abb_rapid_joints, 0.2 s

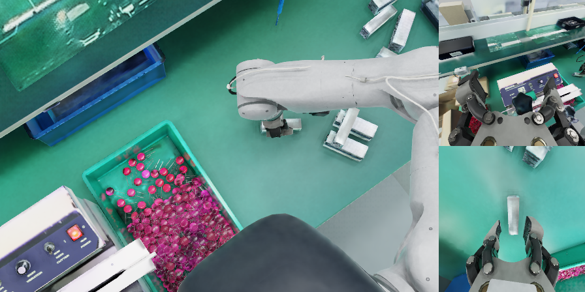R joints -2 -46 -23 -88 166 6 -77, 366 -297 62, -16 -25 -95, -84 54 0, 49. L joints 91 -55 -154 -121 1 -29 -79, 355 449 490, 90 -35 -25, -37 -93 0, 121. Camera 181 6 1281, 17 -12 -98, -58 -82 0
T_ROB_R: MoveAbsJ [-2.0,-45.8,-23.0,-87.9,166.0,6.4,-77.0], vmax, fine, tool0;
T_ROB_R: g_MoveTo 49.2;
T_ROB_L: MoveAbsJ [90.5,-55.2,-153.6,-121.5,1.0,-29.0,-79.4], vmax, fine, tool0;
T_ROB_L: g_MoveTo 120.6;

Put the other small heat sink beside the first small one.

T_ROB_R: MoveAbsJ [-5.2,-47.8,-24.1,-84.1,164.4,6.7,-73.9], vmax, fine, tool0;
T_ROB_R: g_MoveTo 50.1;
